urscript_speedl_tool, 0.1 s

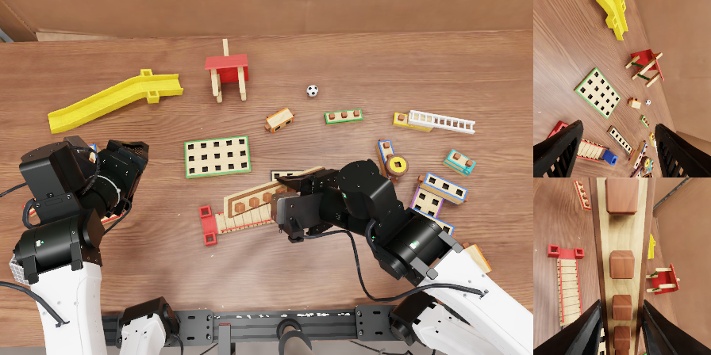R 26 632 204, -74 51 44, 3 -62 78, 31. L -237 620 253, 19 66 73, 45 -72 53, 66. Camera 872, -1 94 34, 100 1 0

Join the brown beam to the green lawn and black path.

speedl(in_tool([0.058, 0.131, -0.023, -0.89, 0.61, -0.53]), a=5) # right
rq_move(255) # right
speedl(in_tool([-0.207, 0.153, -0.104, -0.27, -1.01, -0.06]), a=5) # left
rq_move(57) # left
